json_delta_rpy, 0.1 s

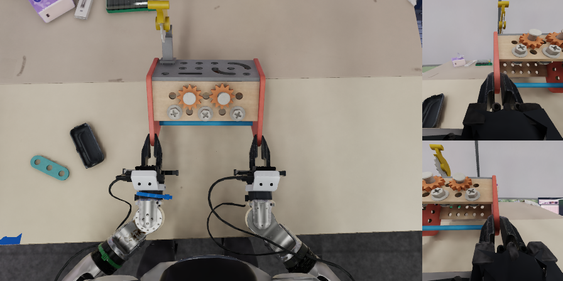R 295 -121 131, 100 -3 10, -3 -100 1, 10. L 301 110 131, 99 -2 10, -2 -100 0, 10. Camera 103 -6 847, 26 -1 -97, -2 -100 1

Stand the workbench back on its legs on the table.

{"right": {"position": {"x": -7.6, "y": 0.4, "z": -8.0}, "rotation": {"roll": 0.2, "pitch": 2.7, "yaw": 0.0}, "grip": 0.00}, "left": {"position": {"x": -7.6, "y": 0.3, "z": -8.0}, "rotation": {"roll": 0.1, "pitch": 2.7, "yaw": -0.1}, "grip": 0.00}}
